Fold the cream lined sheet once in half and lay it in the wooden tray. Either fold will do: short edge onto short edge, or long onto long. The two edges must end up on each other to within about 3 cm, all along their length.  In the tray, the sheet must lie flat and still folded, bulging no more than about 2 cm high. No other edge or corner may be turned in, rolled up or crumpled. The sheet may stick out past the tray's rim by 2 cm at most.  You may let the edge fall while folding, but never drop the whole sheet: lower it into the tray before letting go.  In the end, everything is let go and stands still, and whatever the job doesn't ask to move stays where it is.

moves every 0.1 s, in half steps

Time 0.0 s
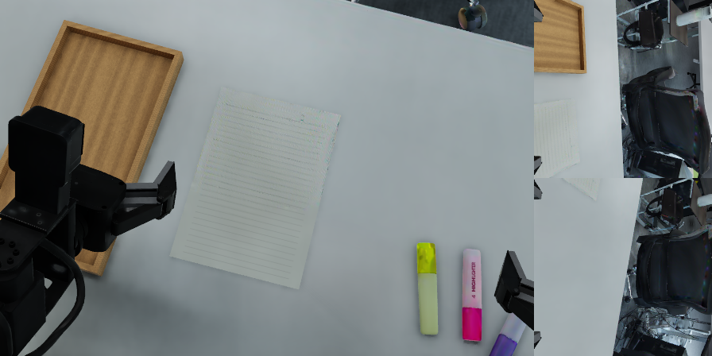C572 R574659283501559581600501498107e568652167 L466656308526555579594502467107e429654199

L524520502486498503489
L546538502475498507489
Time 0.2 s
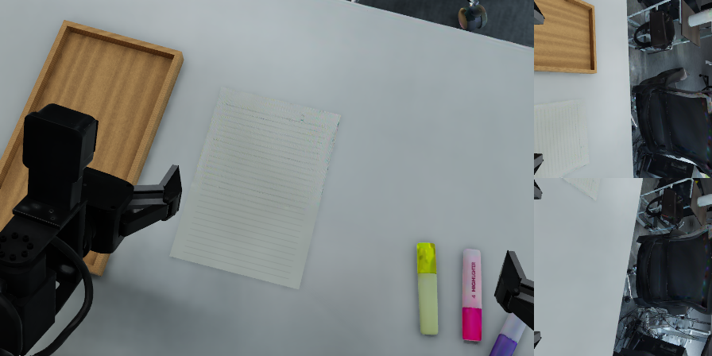C572 R574659283501559581600501498107e568652167 L469660308524562575595502468101e431655203

L550520509482500503492
L542526510479498506488e473500604
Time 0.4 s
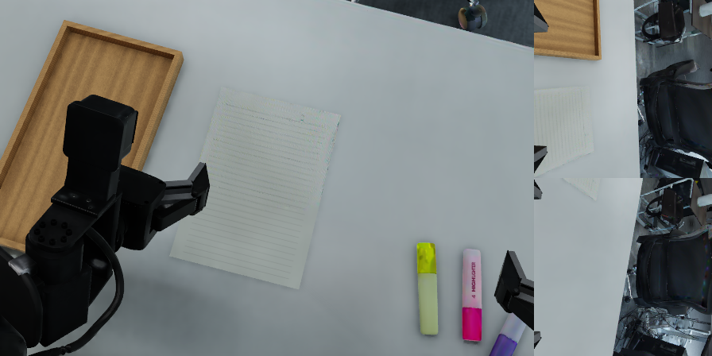C572 R574659283501559581600501498107e568652167 L474662308525564572594501467096e433656209

L540540510469494510490e480496617
L540536508469496510493e491494606
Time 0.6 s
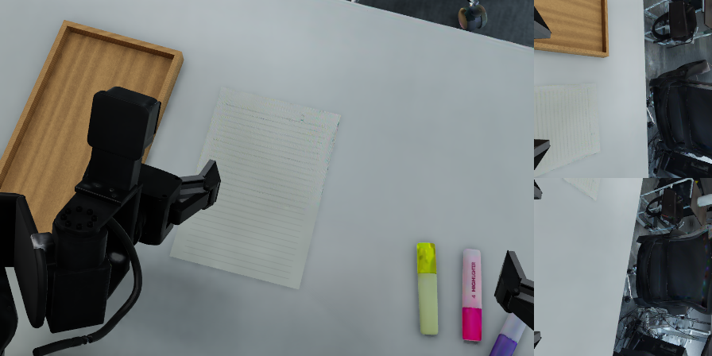C572 R574659283501559581600501498107e568652167 L476665308522569569595501468088e431656216

L550542509465496509488e508494606
L559550508461496511489e483480613
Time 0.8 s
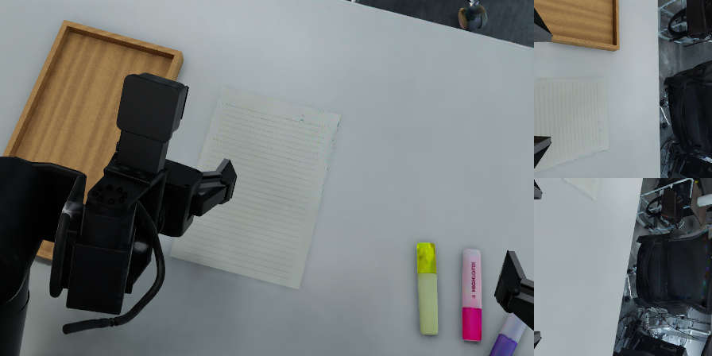C572 R574659283501559581600501498107e568652167 L480668309519575563595500470084e431656224

L552542506468498510492e458470597
L545542504474502510488
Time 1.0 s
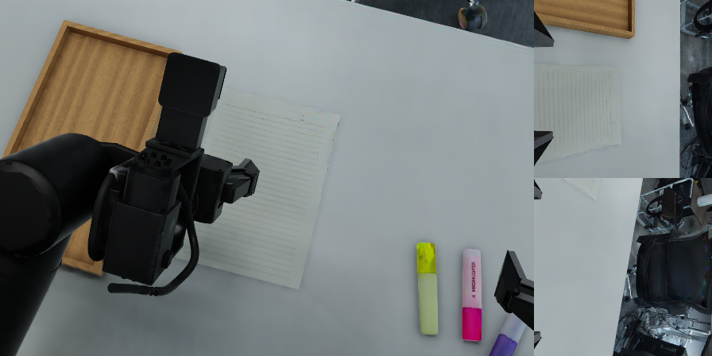C572 R574659283501559581600501498107e568652167 L488673309516585550596499472075e425651237

L551542504474500510490
L538534505480500510493e463442593
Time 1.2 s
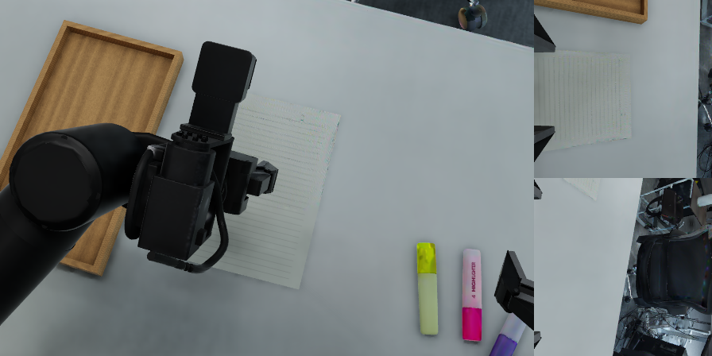C572 R574659283501559581600501498107e568652167 L493678309514590542596498472068e420646247

L536532505480500510488
L548540503474498510489
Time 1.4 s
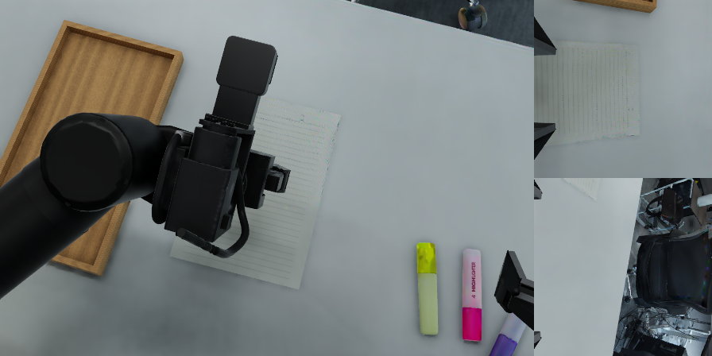C572 R574659283501559581600501498107e568652167 L497681309511594533596498473061e420641255

L539530507480498510493e525462570
L538530509480500510488
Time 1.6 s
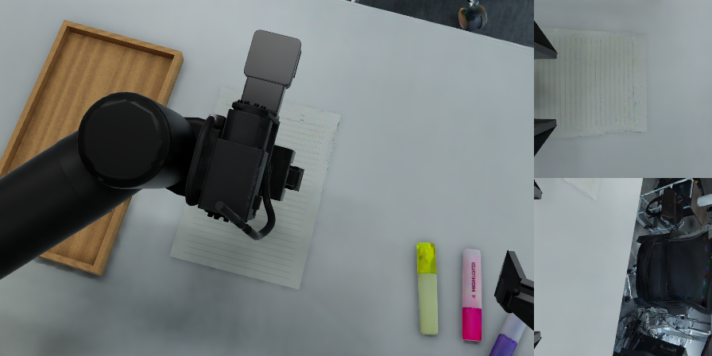C572 R574659283501559581600501498107e568652167 L501685309508596526596499474055e424638262

L550538507473498508489
L541530506479498506493
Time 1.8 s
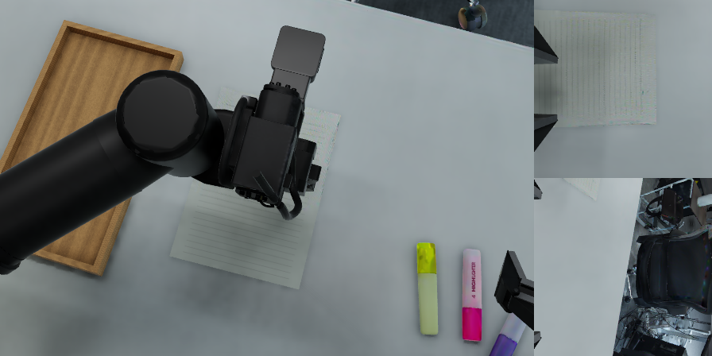C572 R574659283501559581600501498107e568652167 L506689309505598516597499474047e430636267

L540532508479498508488
L545536504477496507489e564470544
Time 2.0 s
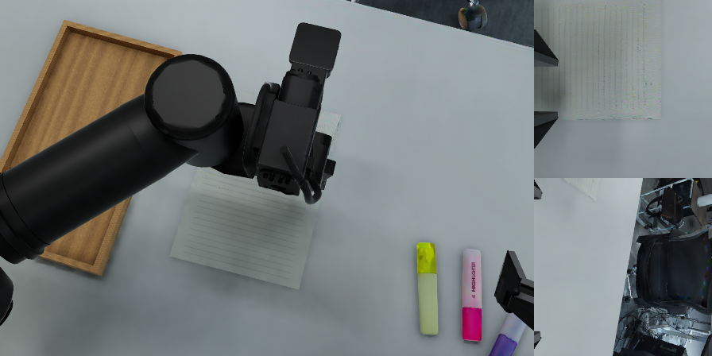C572 R574659283501559581600501498107e568652167 L511692309503600508597499475041e436634271

L540530504479498508493e557464543
L521528511492500507500
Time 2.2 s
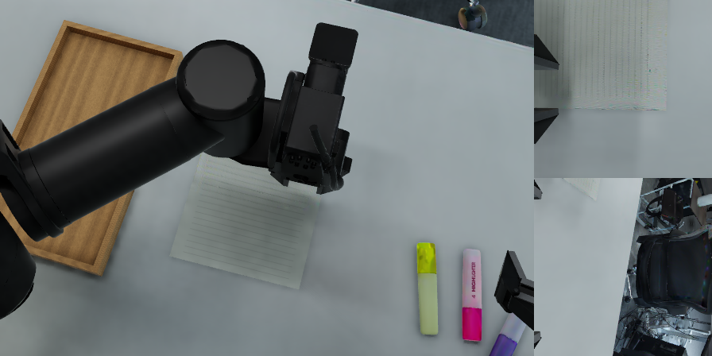C572 R574659283501559581600501498107e568652167 L514695310501600502597499476037e441631274

L520528507
L513526501
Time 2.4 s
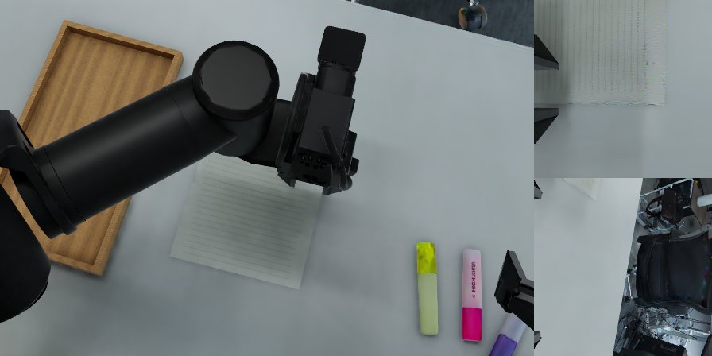C572 R574659283501559581600501498107e568652167 L516698310500600501597500476037e444630275

L511520502498500501500e511478517
L510516503e506472521
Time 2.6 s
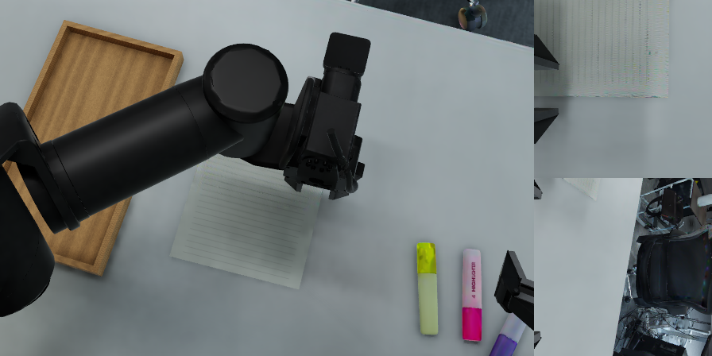C572 R574659283501559581600501498107e568652167 L518700310501600500597499476037e446629276

L501510508
L503510503
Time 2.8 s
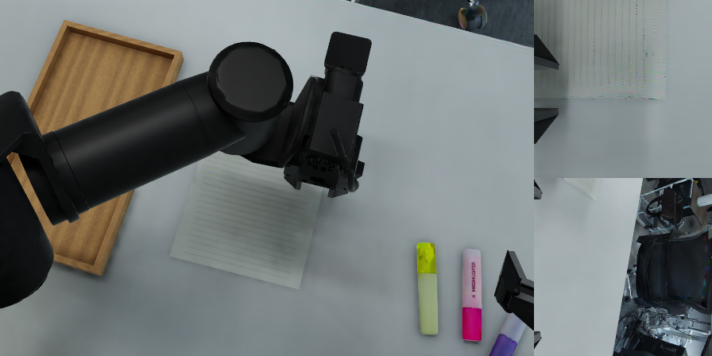C572 R574659283501559581600501498107e568652167 L518701310500600501597500476037e446628277

L507510502
L508510503e509484512
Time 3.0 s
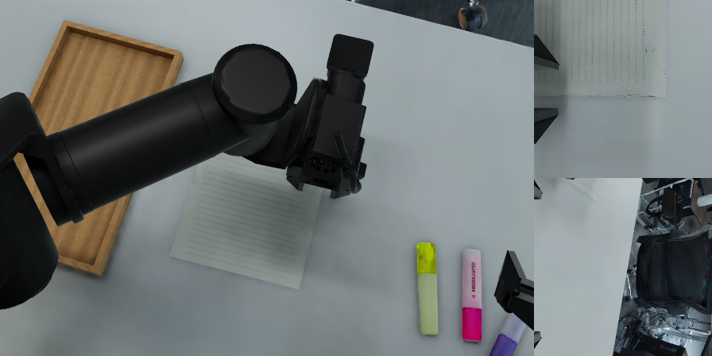C572 R574659283501559581600501498107e568652167 L519703310500600500597500476037e447627278

L507510502498498501500e509480514
L500506506
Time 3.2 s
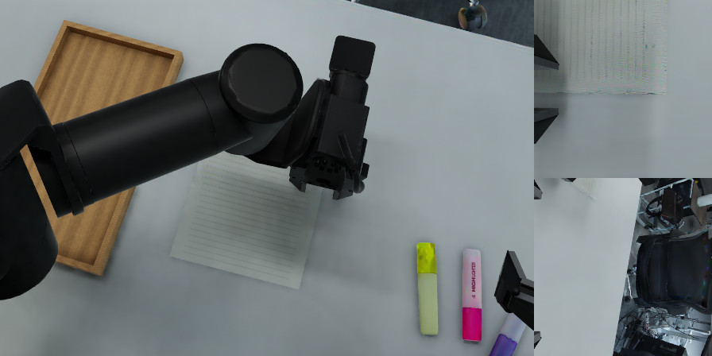C572 R574659283501559581600501498107e568652167 L519703310500600500597500477037e448626279

L499502503
hold
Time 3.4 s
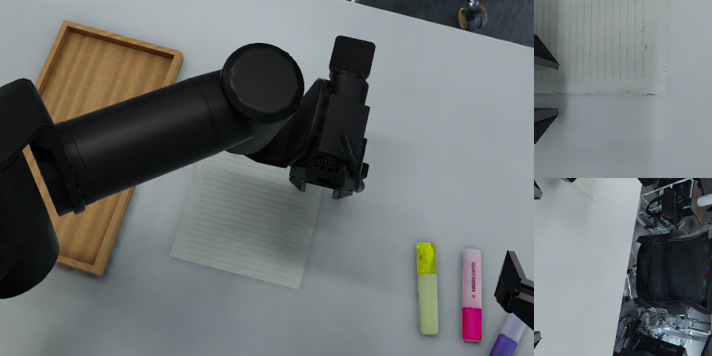C572 R574659283501559581600501498107e568652167 L519704310500600500597500477037e448625279

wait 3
L499504498
L498508494500502500500
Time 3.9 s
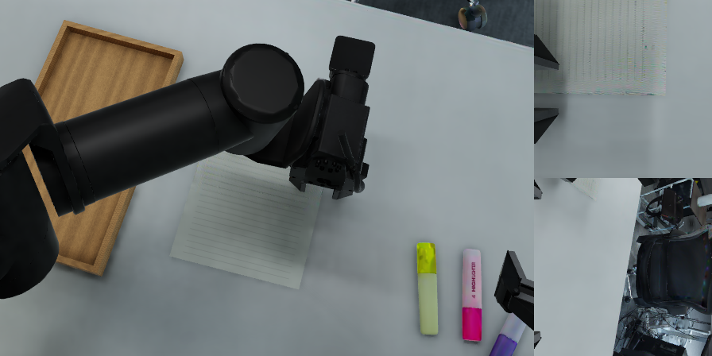C572 R574659283501559581600501498107e568652167 L519704310500600500597500477037e448625279

L499510492
L498512488
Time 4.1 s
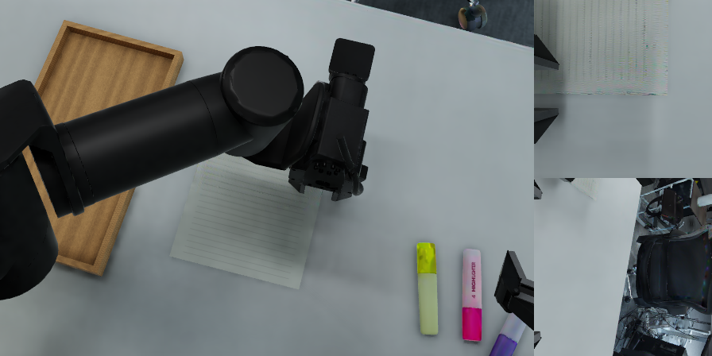C572 R574659283501559581600501498107e568652167 L519705310500600500597500476037e448626279

L498508490
L500510494e497490508
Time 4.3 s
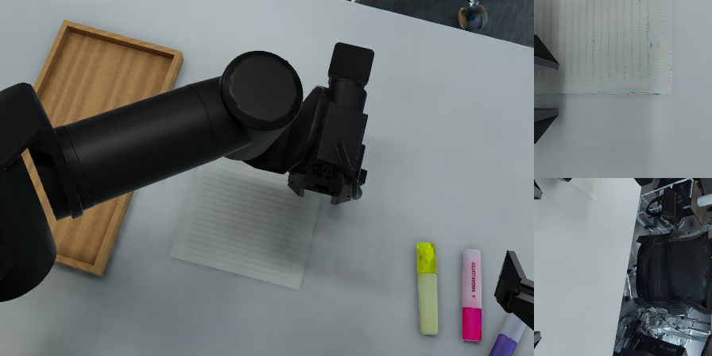C572 R574659283501559581600501498107e568652167 L519706309500600499597500476037e448626279

L501514497e499488509
L497512503
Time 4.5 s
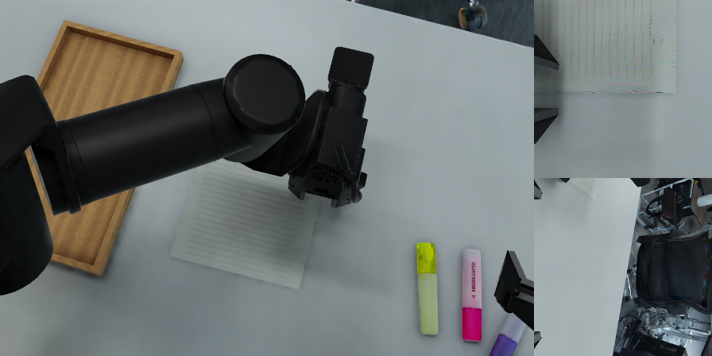C572 R574659283501559581600501498107e568652167 L519707309500600499597500476037e448625279

L498514501
L500508500
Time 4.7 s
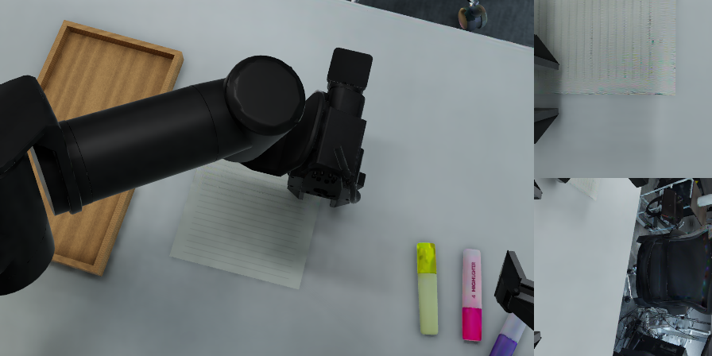C572 R574659283501559581600501498107e568652167 L519708309500600500597500476037e448625279

L501510497
L501514497
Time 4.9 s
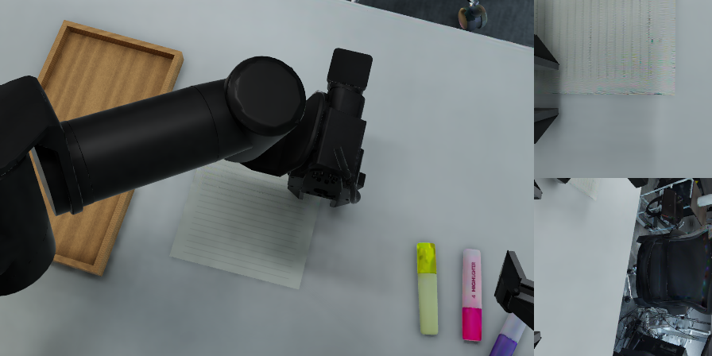C572 R574659283501559581600501498107e568652167 L519709309500600500597500476037e448625279

L499516498
L499516498
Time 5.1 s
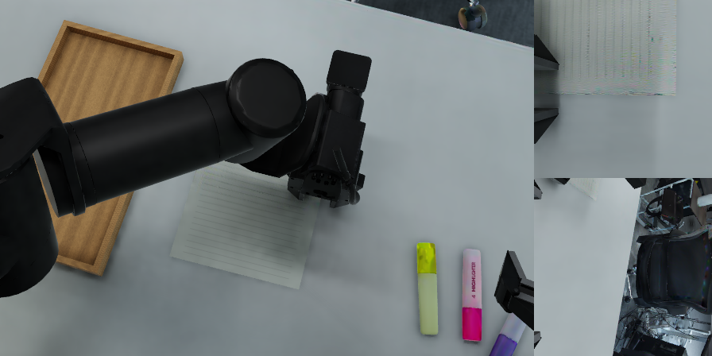C572 R574659283501559581600501498107e568652167 L519710309500600500597500476037e449625279

L500512496
L500512496
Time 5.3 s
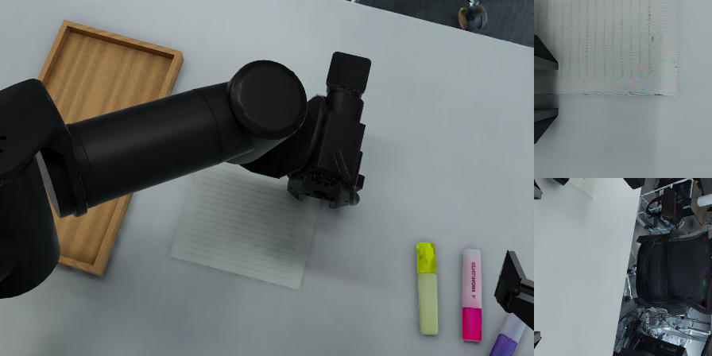C572 R574659283501559581600501498107e568652167 L519711309500600500597500476037e449625279

L500514496
L500500500
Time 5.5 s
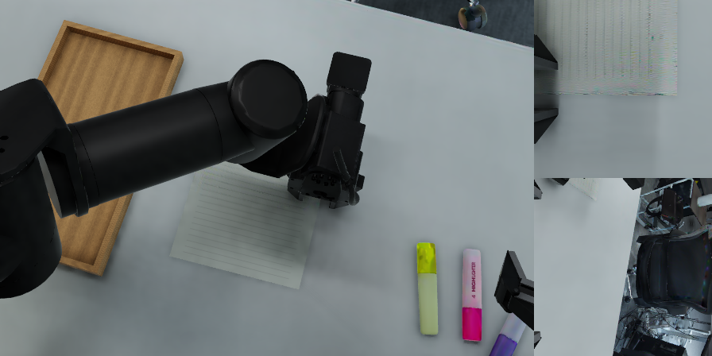C572 R574659283501559581600501498107e568652167 L519711309500600500597500476037e449625279

hold
hold
L497498499
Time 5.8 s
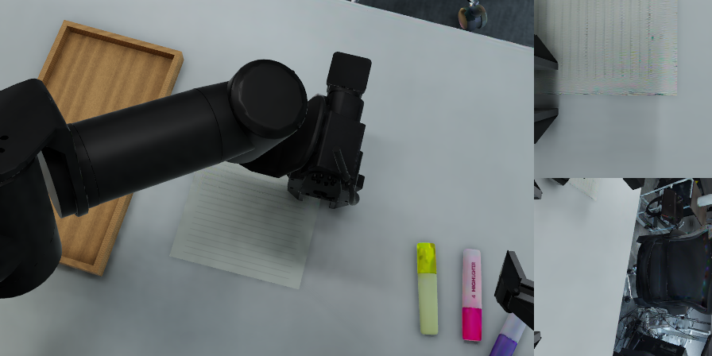C572 R574659283501559581600501498107e568652167 L519711309500600500597500476037e449625279

L497496499
hold
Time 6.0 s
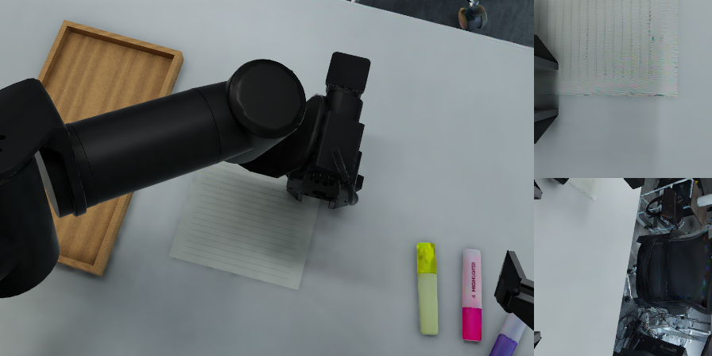C572 R574659283501559581600501498107e568652167 L519710309500600500597500476037e449625279

hold
hold
hold
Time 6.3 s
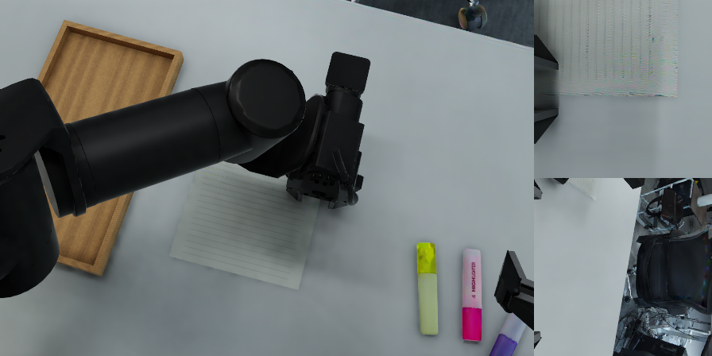C572 R574659283501559581600501498107e568652167 L519710309500600500597500476037e449625279

L500494500500500500483
L500488500500500500483
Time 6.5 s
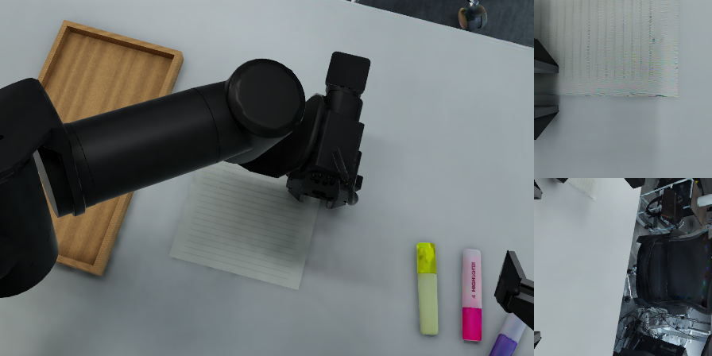C572 R574659283501559581600501498107e568652167 L519710309500600499597500476031e449625279

L501490502500500500469
L501496502502500499477
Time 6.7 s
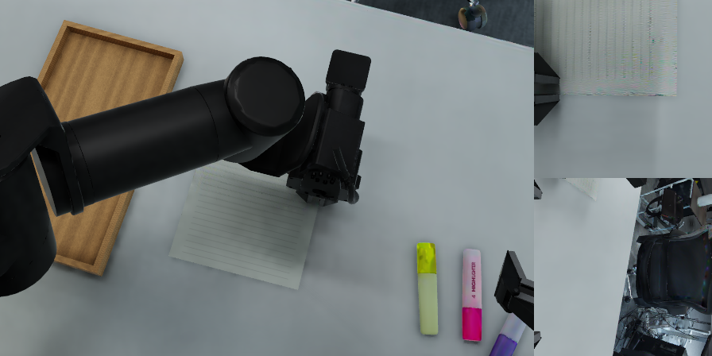C572 R574659283501559581600501498107e568652167 L519709309500600500597500476010e448625279

L501498502502500499489
L500500500500500500492
